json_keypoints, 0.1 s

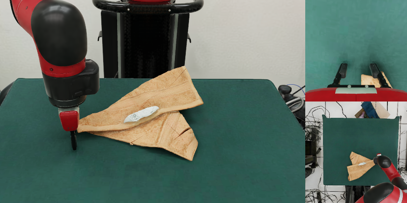R 538 -185 18, 0 0 -100, -99 -16 0, 42. Camera 1126 -54 516, -82 6 -56, 5 100 3
{"arm": {"points": [537.4, -184.9, 137.6, 568.2, -179.7, 17.7, 507.0, -189.7, 17.6]}}

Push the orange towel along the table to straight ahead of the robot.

{"arm": {"points": [543.1, -200.4, 170.6, 574.1, -195.0, 50.8, 512.9, -205.0, 50.5]}}
